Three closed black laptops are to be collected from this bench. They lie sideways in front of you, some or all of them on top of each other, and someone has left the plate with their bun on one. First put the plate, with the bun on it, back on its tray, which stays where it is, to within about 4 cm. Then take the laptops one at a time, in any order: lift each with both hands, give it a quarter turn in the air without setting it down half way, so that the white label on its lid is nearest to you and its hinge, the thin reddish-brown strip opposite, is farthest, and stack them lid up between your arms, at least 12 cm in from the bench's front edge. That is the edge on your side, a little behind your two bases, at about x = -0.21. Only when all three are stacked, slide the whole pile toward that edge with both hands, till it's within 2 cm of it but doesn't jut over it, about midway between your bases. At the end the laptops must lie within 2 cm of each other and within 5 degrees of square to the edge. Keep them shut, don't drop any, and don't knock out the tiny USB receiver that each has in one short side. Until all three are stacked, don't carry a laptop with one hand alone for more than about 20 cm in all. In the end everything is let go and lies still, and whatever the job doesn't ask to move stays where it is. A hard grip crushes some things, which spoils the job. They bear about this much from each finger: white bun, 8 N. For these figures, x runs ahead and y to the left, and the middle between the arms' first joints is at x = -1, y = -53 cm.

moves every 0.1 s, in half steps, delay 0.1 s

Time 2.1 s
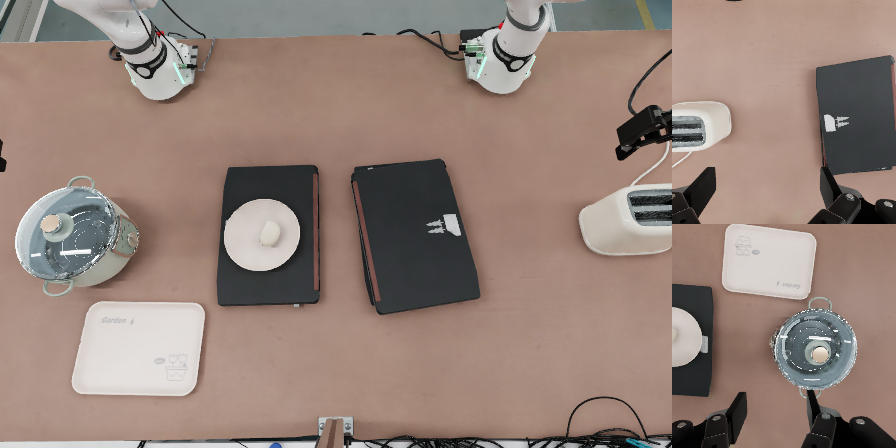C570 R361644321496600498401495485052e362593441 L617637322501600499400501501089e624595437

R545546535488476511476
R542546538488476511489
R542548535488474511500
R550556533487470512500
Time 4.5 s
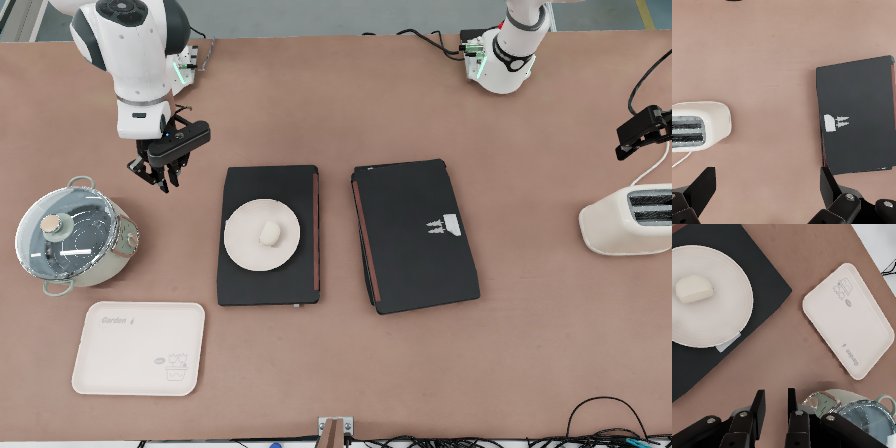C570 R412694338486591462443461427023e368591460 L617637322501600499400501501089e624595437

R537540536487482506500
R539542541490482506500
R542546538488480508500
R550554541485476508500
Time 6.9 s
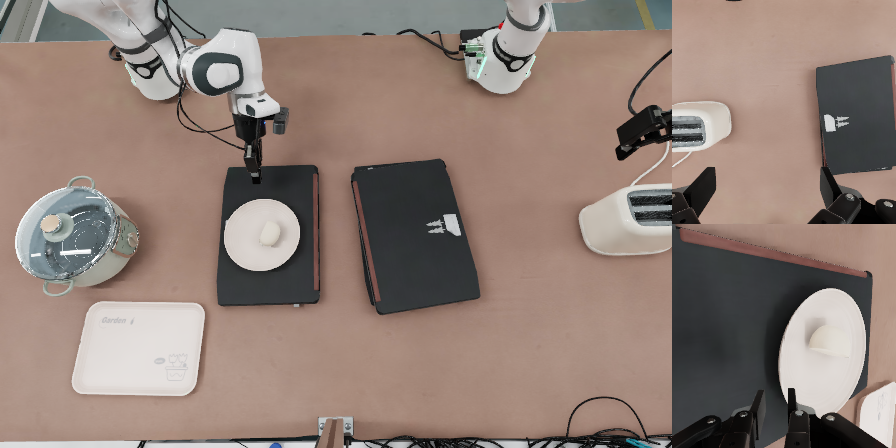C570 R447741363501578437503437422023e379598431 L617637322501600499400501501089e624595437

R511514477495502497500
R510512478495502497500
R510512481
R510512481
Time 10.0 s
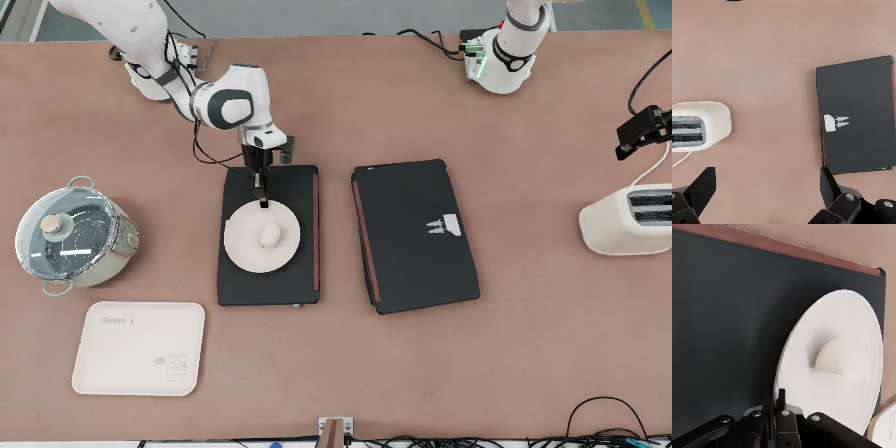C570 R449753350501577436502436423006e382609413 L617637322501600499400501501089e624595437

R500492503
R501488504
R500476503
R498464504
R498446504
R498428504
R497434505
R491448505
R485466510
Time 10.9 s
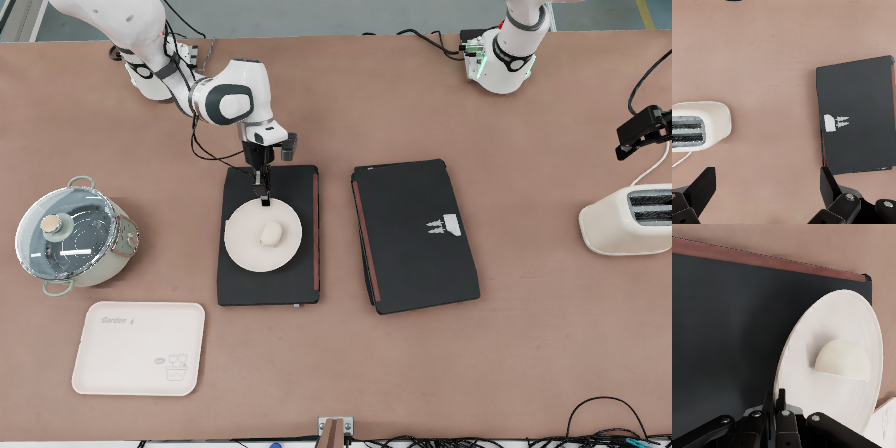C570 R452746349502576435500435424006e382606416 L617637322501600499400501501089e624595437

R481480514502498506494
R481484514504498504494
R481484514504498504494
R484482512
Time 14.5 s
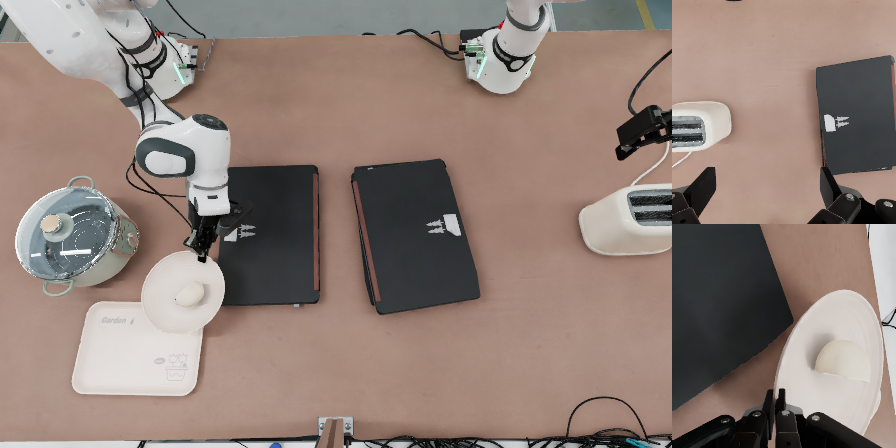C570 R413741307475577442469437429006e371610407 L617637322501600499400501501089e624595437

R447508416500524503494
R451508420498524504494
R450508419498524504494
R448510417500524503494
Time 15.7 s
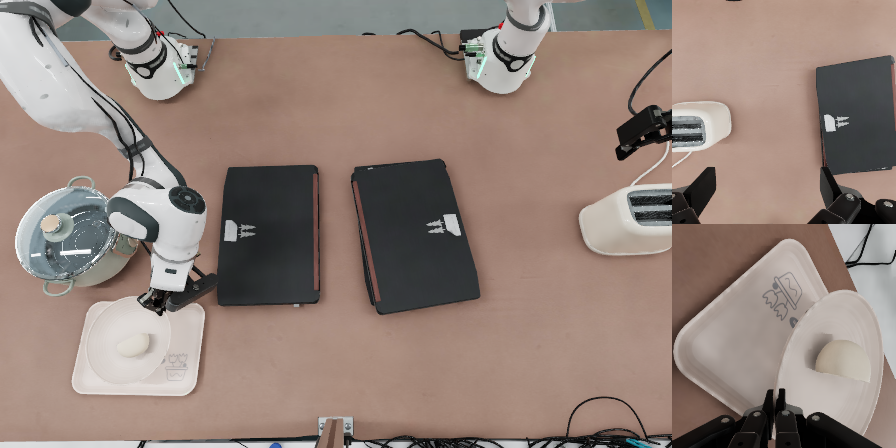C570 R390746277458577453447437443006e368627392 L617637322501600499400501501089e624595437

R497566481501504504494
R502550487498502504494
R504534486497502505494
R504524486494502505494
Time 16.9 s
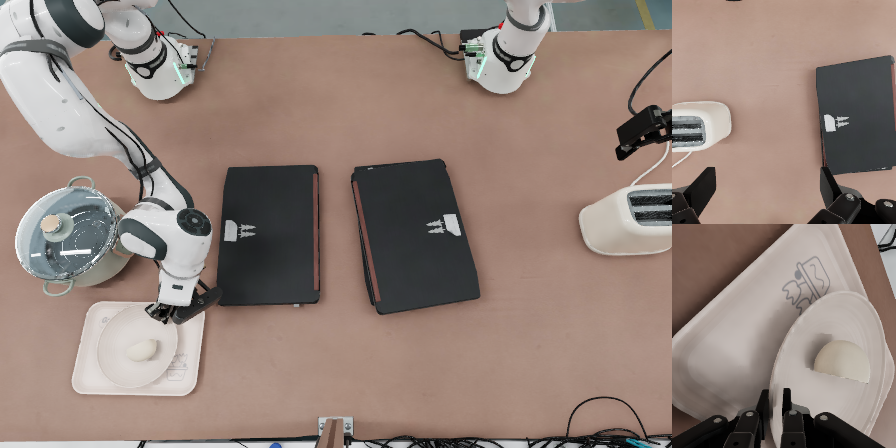C570 R390758276457579456446439442016e369636387 L617637322501600499400501501089e624595437

R503492495493502504500
R508486501493502504500
R516472510493502504500
R523458520494502505500
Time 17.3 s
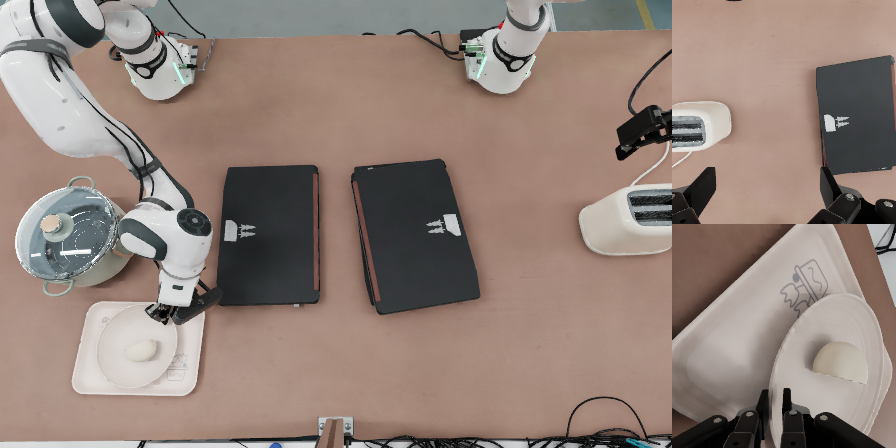C570 R391758276458579455447438442016e369635387 L617637322501600499400501501089e624595437

R529430533494502505508
R530410546494504505508
R524386554497506505514
R516370558498506507507
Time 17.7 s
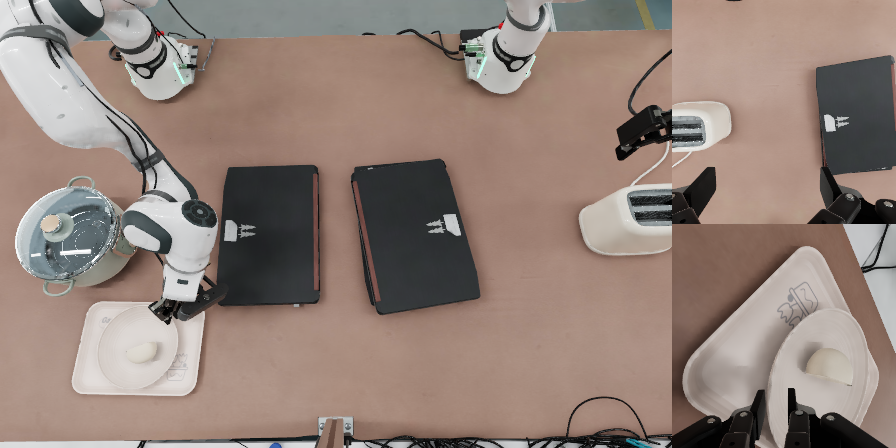C570 R397747277459578453447437443024e371630391 L617637322501600499400501501089e624595437

R502402551500504506506
R492442542501502507500
R485482534502502506500
R483506529505504506500
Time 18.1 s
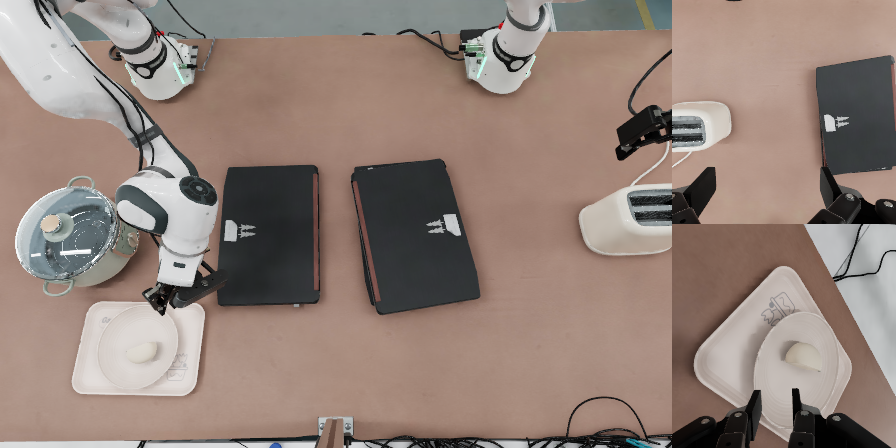C570 R399733280458577452447436445030e371622396 L617637322501600499400501501089e624595437

R486512523504504504500
R487508519504502504500
R491504514
R494500508
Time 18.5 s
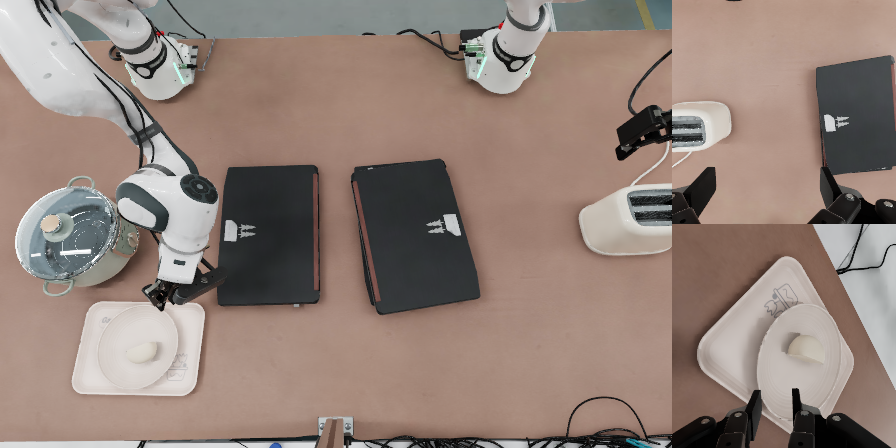C570 R398736282456577454447436444030e371621397 L617637322501600499400501501089e624595437

R496496504
R497494503
R499494501
R499494501
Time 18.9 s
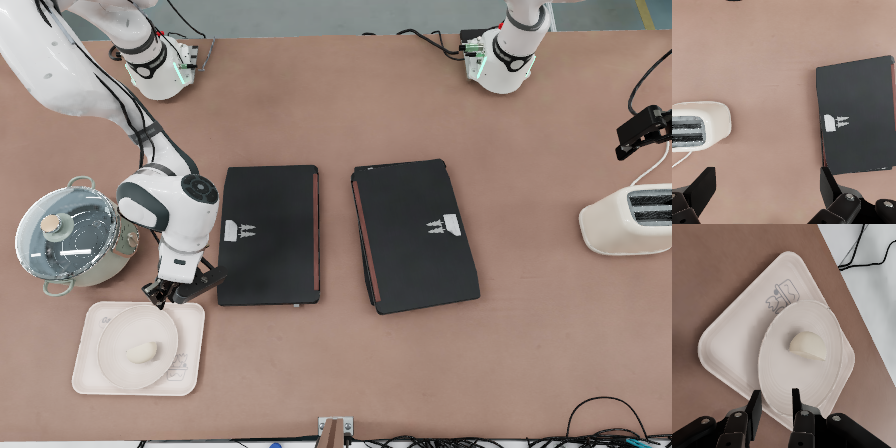C570 R398735283456577454447436444030e371621397 L617637322501600499400501501089e624595437

hold
hold
hold
hold
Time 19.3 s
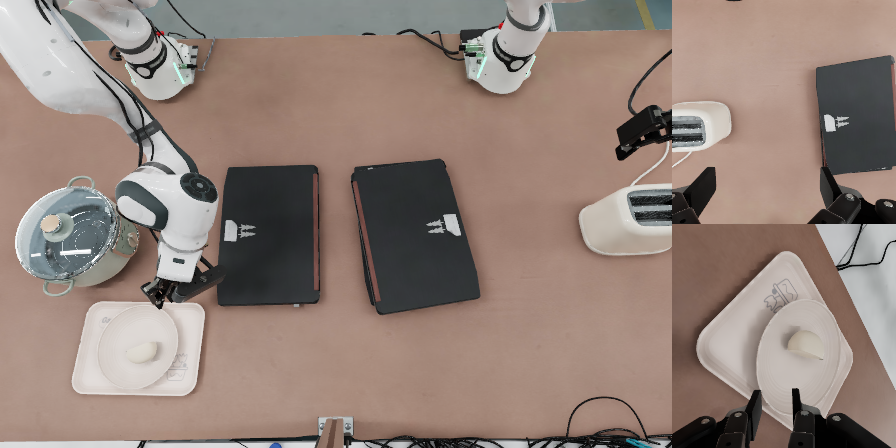C570 R397735283456577454447436444030e371620398 L617637322501600499400501501089e624595437

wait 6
R511492525499506493526 L481516509499508499460
R520484549498510486526 L464532516497516497460
R528472571496514480526 L445550525496524496460
R533464588494518476513 L435558536495528494467
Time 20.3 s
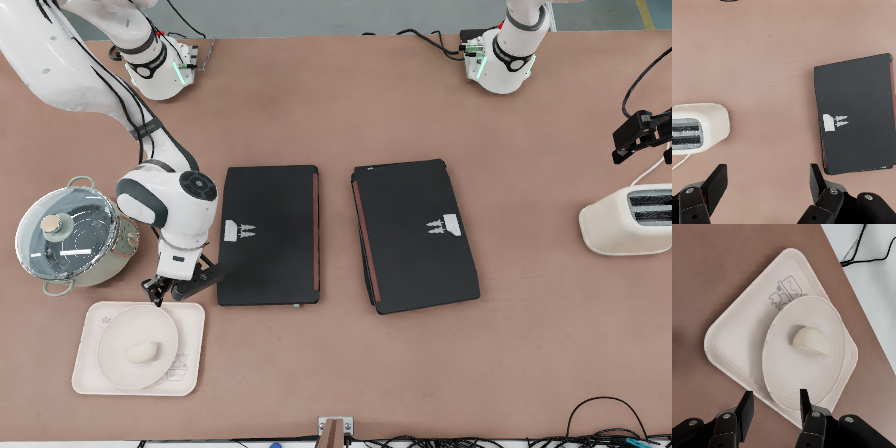C570 R399735286457579456444438444050e371619399 L614640322501600499400501504066e624594437

R531460595493520474500 L436558546493530493482
R528460601495520473500 L442554552492530491491
R526460599493520471500 L447552552492530491500
R525462598493520471500 L450552552491530490500
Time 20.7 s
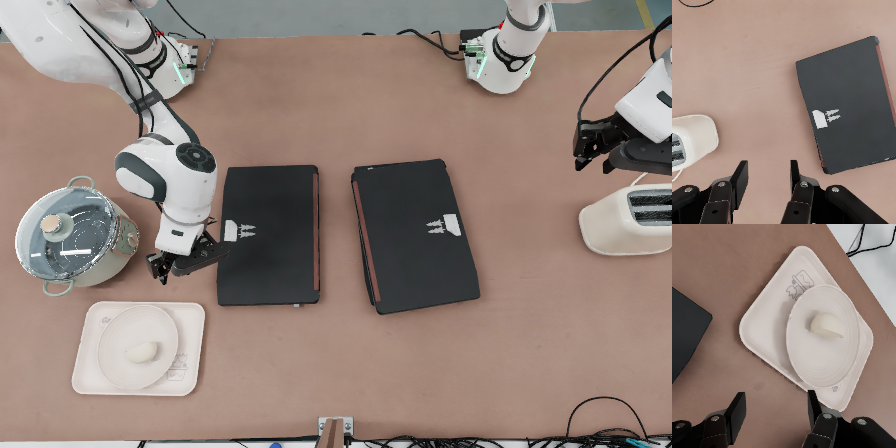C570 R404730298463583458433445450057e371611407 L602649325502600498402502518041e622593442

R517470573494516478500 L468538542492522491500
R518470572494516478500 L469540541492522491500
R524470575493518477500 L465540539492524491500
R530468583493520474500 L458548540491528490500
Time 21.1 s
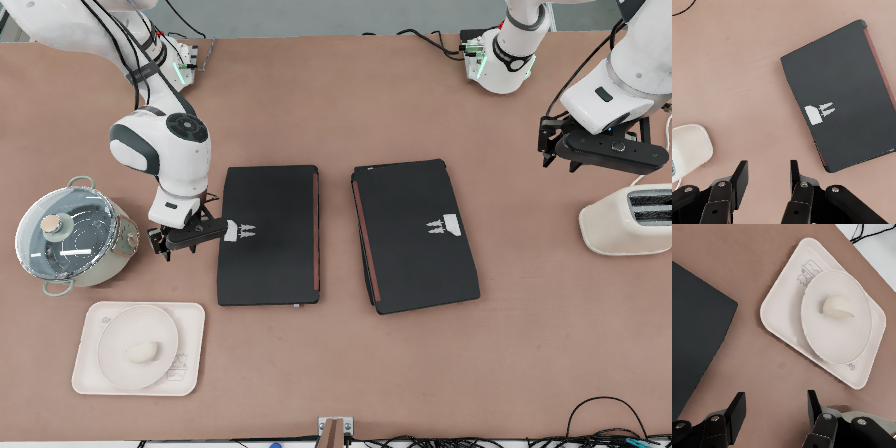C570 R408725311470587461423453456057e370603418 L593657330504600496405505530041e621592448

R523472565493516480500 L468536536492522491500
R526466568494514478500 L466538538491522492500
R531466571494514476500 L468540539489524491500
R539462578495514470500 L463546540488528489500
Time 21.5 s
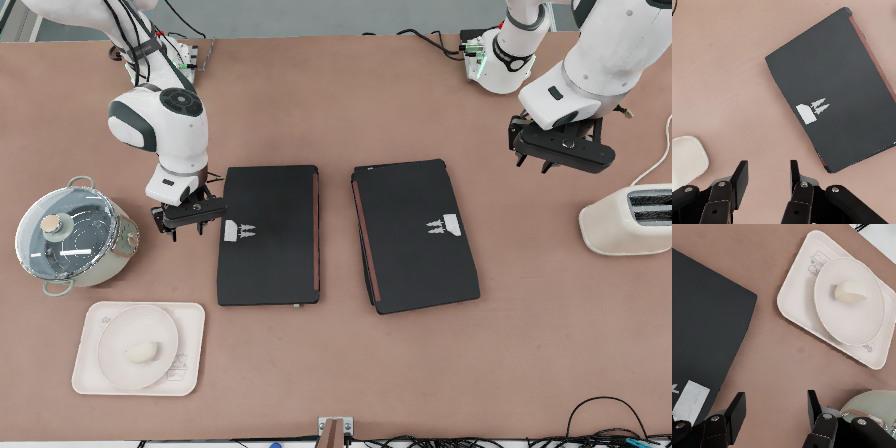C570 R411722321475589462417460461057e370599426 L587664333505600493408507539041e620592451

R529468560494510478500 L474534537489522491500
R530464561494508478500 L473536539489522491500
R537464563496506474500 L473538539488524489500
R548462570498504470500 L468546542488526489500
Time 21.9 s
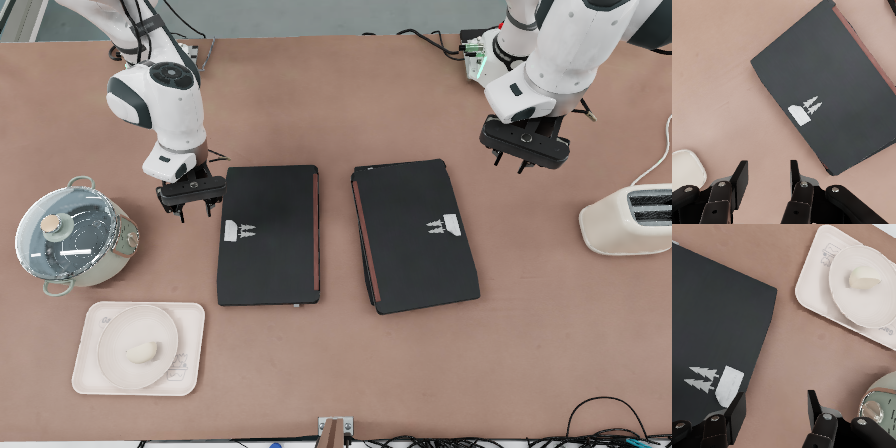C570 R418719332486592464409474467057e371595438 L579672337507599489414512550041e620591455

R534468553496502480500 L476534537489520491500
R538466552496498480500 L475538541488522489500
R550466557497496476500 L475542541485524489500
R560466559499494472500 L472546544484526488500
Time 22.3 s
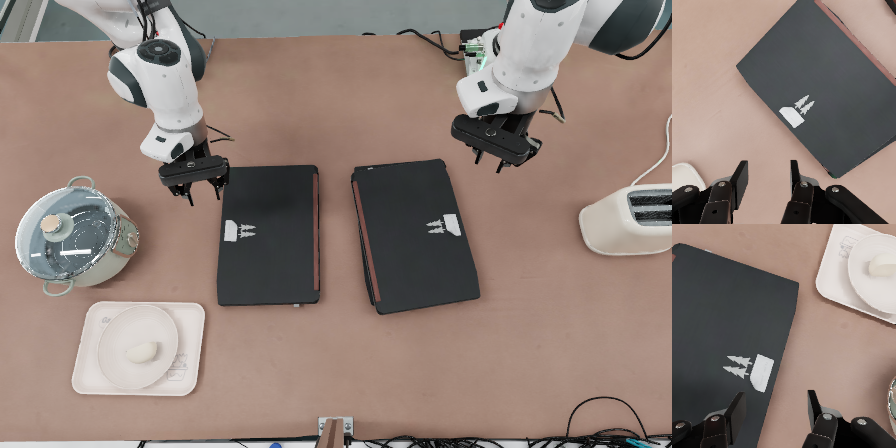C570 R423716340496594465406484469057e372593447 L574678341509598485419516557041e619591457

R566462559498492470500 L467554550482528486500
R569462560498490470500 L468556555482528486500
R566464554498490470500 L473552551481524487500
R571466550499488469500 L474552552481522487500
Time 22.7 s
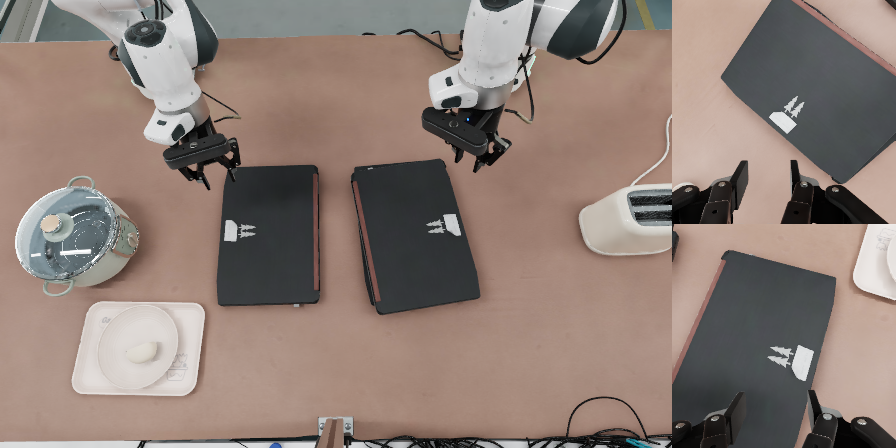C570 R433712349513594467406501466057e372592456 L566688347512597478429524567041e619591460

R574470547499486469500 L474554552478522487500
R570474540499484472500 L476548548479520489500
R573478537502484472500 L476552551478520487500
R576480534503484470500 L476552551478522487500
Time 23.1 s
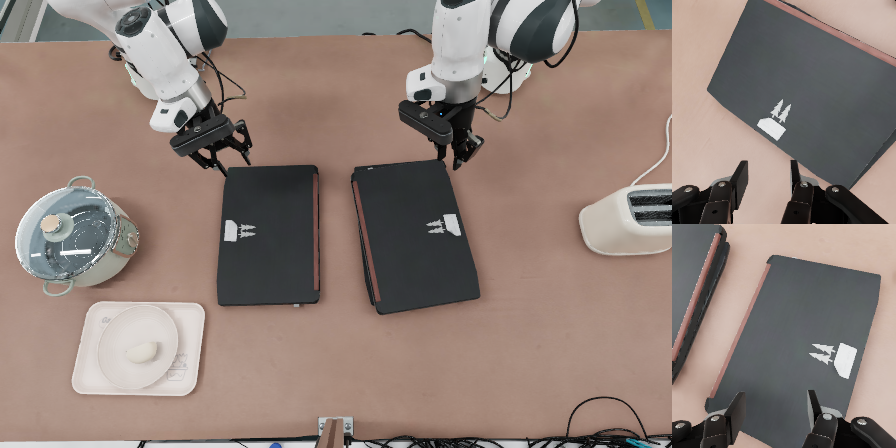C570 R444709357532590471411519460057e370591460 L560700354514594468441534573041e617591462

R572482527503486473500 L480546547479520489500
R579486523505486472500 L477550550479520489500
R591488518505486469500 L476554548478520487500
R589490510505488472500 L478548541479518489500
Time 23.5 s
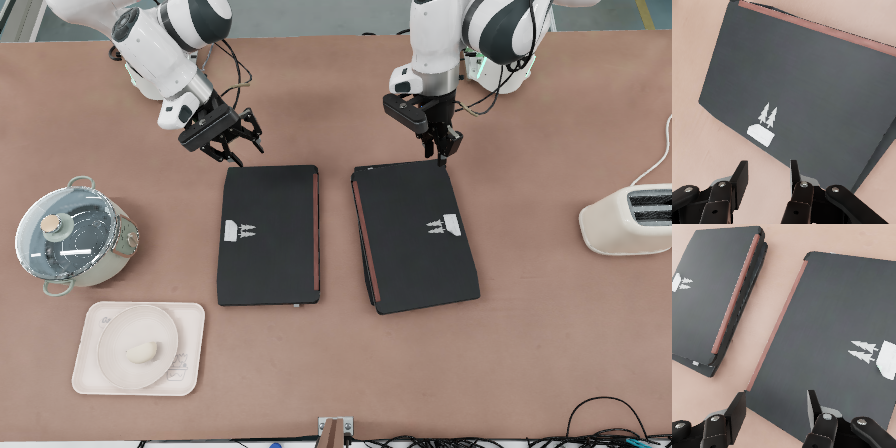C570 R451708363545586475416532456057e368591459 L556707360516590459450543575041e616591463

R599502503509488471500 L473556542481520490500
R611512498515490468500 L471562539481520490500
R605516492515490471500 L474562534485518492500
R609528481517494471500 L471566534488518492500
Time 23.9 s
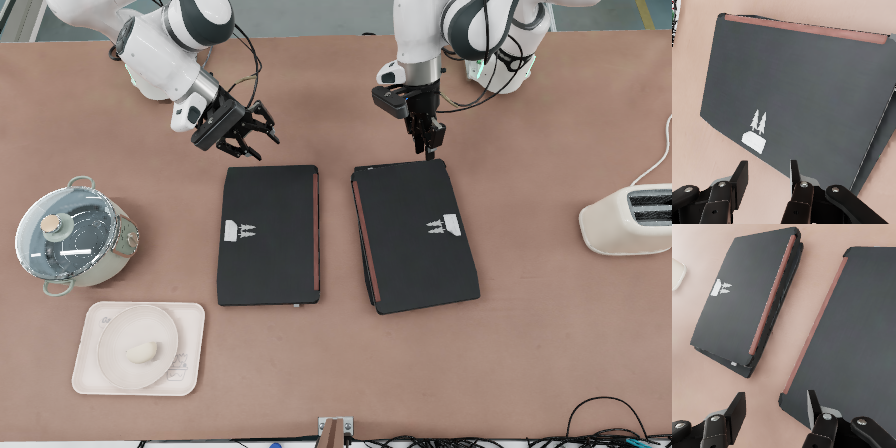C570 R463708368561577482425548454057e371592454 L551716368517583446463556575041e614592463

R612536476519496470500 L468568533488518492500
R609538476517498471500 L470564529488516492500
R607548467520500474500 L472566532488516492500
R604554461521502476500 L474564531486516491500
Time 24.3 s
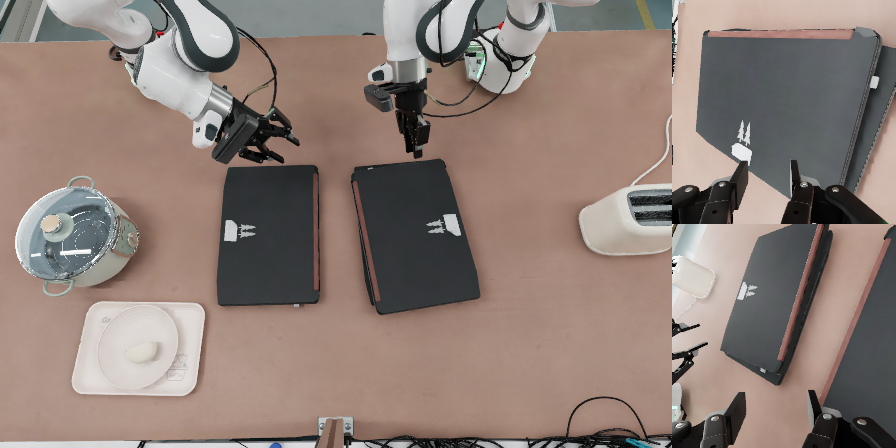C570 R475712367572569489434563459057e378594445 L547725373515578439474562574041e610593456

R603556457523504474500 L473562529486514491500
R602562450524506476500 L473562527488512492500
R600566447524506476500 L467560523491512492500
R598570445525506477500 L465558520490512495500
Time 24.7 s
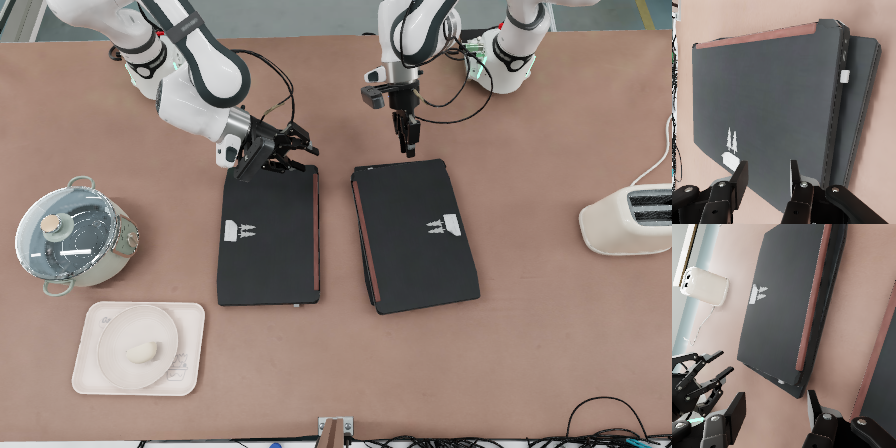C570 R485718365578562494440573469057e385598435 L545732378514573434482568571041e607594448

R577554454518504484500 L471542512495508497500
R577556454518506484500 L475542508496504498500
R579556454520506480500 L480540502494504500500
R586558456523508477500 L480540499493504498500
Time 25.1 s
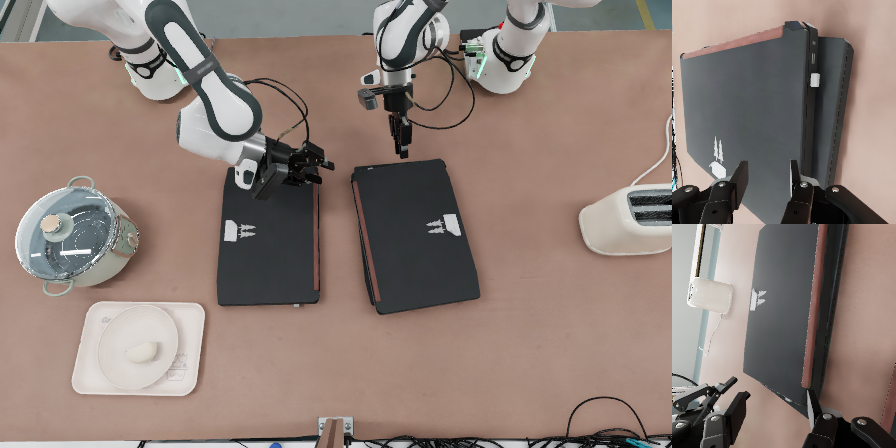C570 R496727360584555498446582480057e393607423 L542740380512571431488570570041e604597438

R570552462519506483500 L484534500494502500500
R563560466515504487500 L486532499
R556558472513502488500 L488528495
R554554476512502489500 L489524491
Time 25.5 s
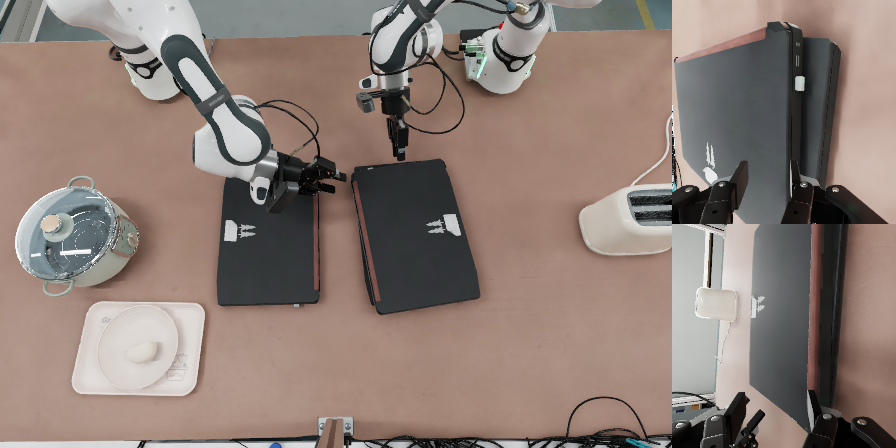C570 R503734356587549500451586488057e398614416 L541744381512571430489571570041e601600432

R548550479510502491500 L491522492
R542540481509502492500 L491518492
R535536485506502492500 L492516494
R529532488505502493500 L492514494
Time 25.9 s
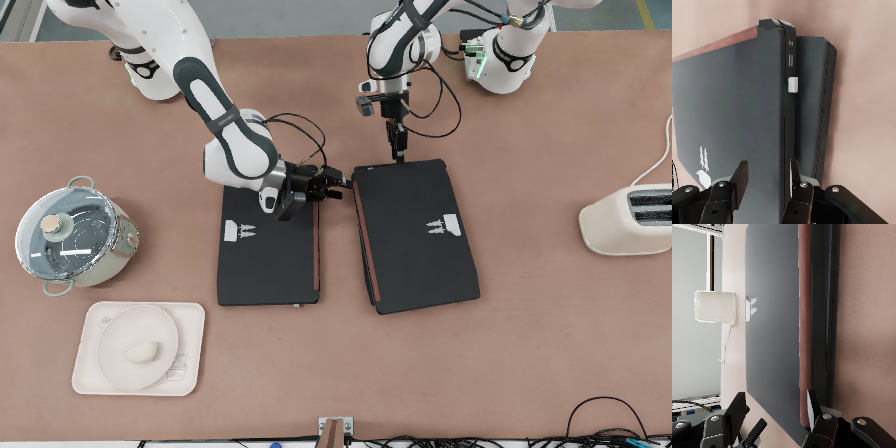C570 R507740355588547500453588491057e401619412 L541747381512571431489571570041e600602429

R526530490 L492512494
R523530493 L492512494
R523530493 L492512494
R523530493 L492512494
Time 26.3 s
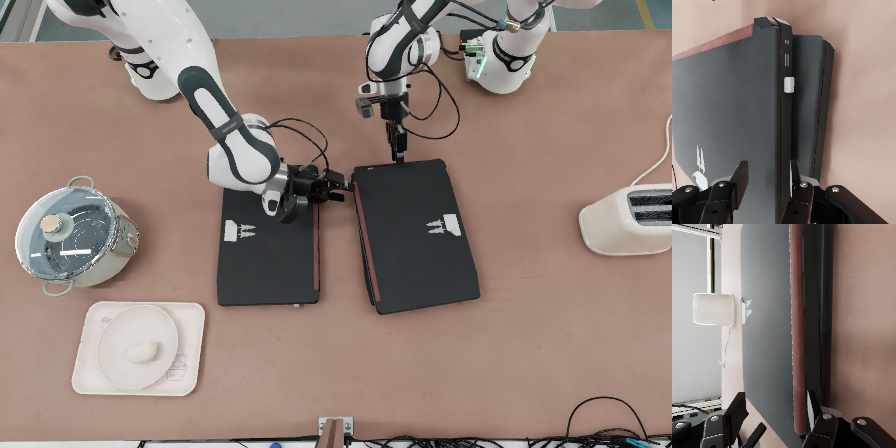C570 R507742355588547500454588492057e402621410 L541748380512571431489571570041e600603427

R523528493 L492510494
R522522494 L492508494
R522518494 L490506495
R519514494 L490504495
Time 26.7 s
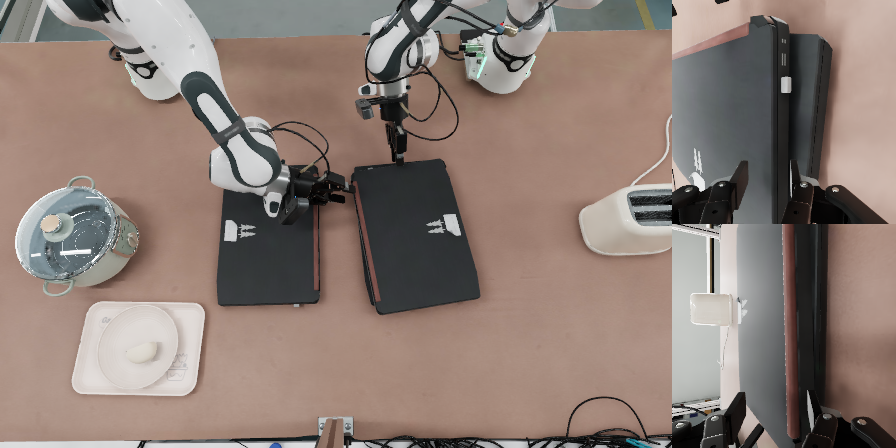C570 R508744355589547500454588492057e403623410 L541749380512571430489571570041e599604426

R519512494 L492504497
R519512494 L496502498
R519512494
R516512494
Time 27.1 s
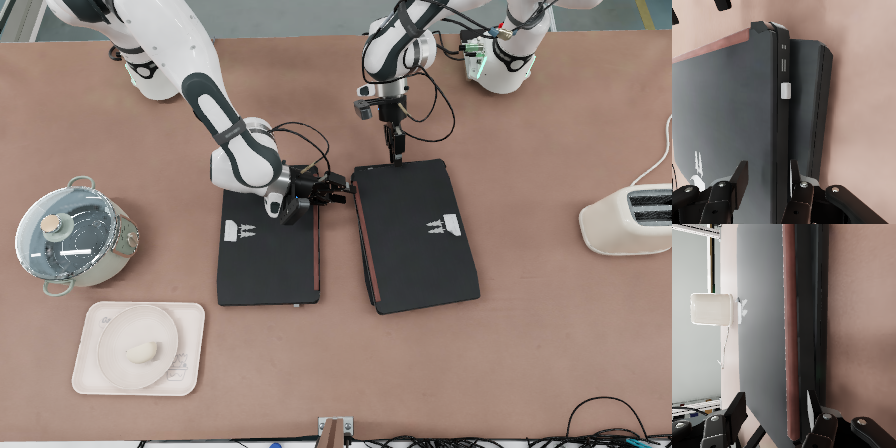C570 R509745354589546500454589492057e403624409 L540750380512570429488572569041e598604425

R510510494
R504506496
hold
R499496501
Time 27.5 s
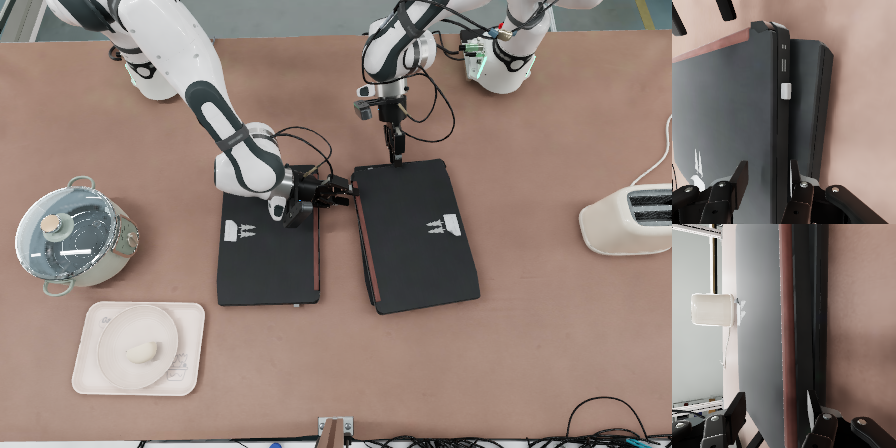C570 R510747353590545500456589493057e403626407 L540750380512570429488572569041e598604425

R498494504
R498494504
R498496504
R497496503
R497496503
R497496503
R497496503
R497496503
R496498504
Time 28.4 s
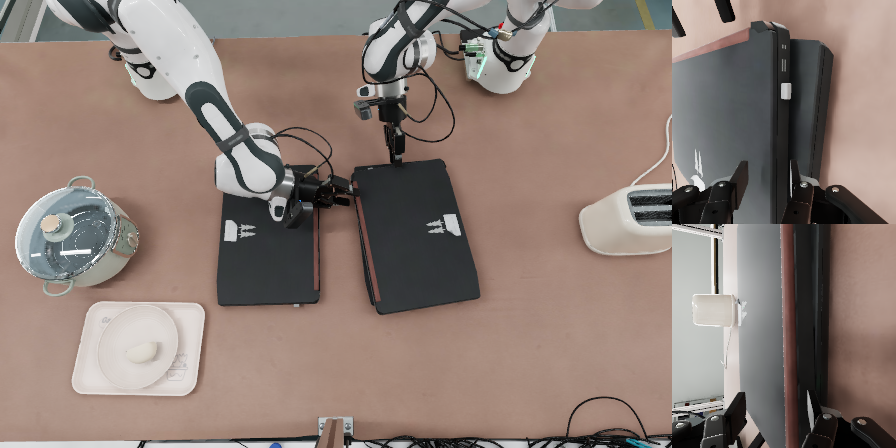C570 R511746353590544500456589493057e403626407 L540750380512570429488572569041e598604425

R496500504
R496502504
R494502505
R494502505
R496502504
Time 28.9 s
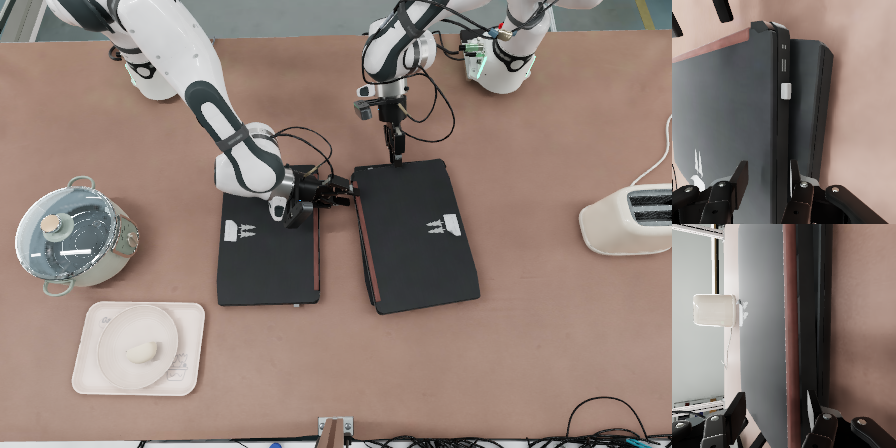C570 R511746353590544500456589493057e403626407 L540750380512570429488572569041e598604425

R497500503
hold
hold
hold
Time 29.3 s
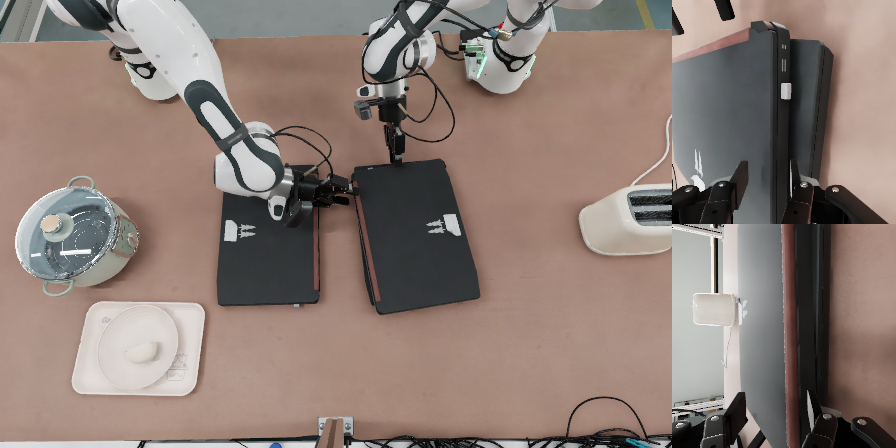C570 R510746354590544500456589493057e403625407 L540750380512570429488572569041e598604425

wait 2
R500504497 L502502496
R500504497 L505508493
R502506496 L507510486
R504508496 L507512483
R504508496 L507512481
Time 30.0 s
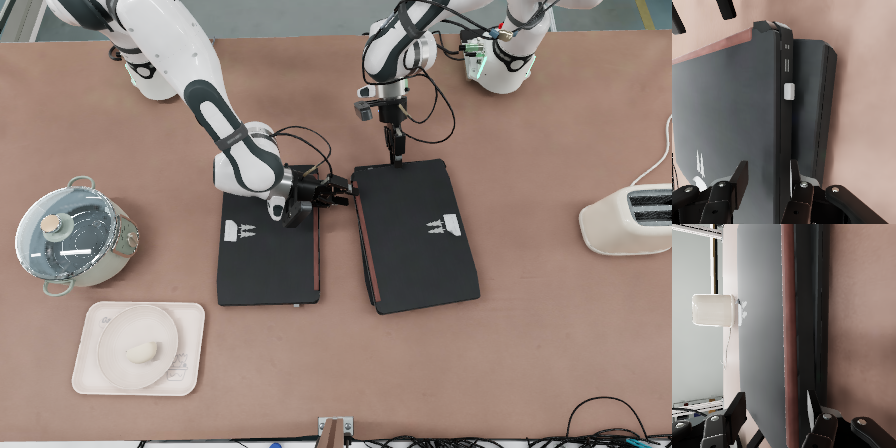C570 R510746353589545500455589493057e403625408 L540750378512569429489572568041e598604425

R506510495 L505514482
R506510495 L502514487
R506510495 L499516490
R507510493 L499518487
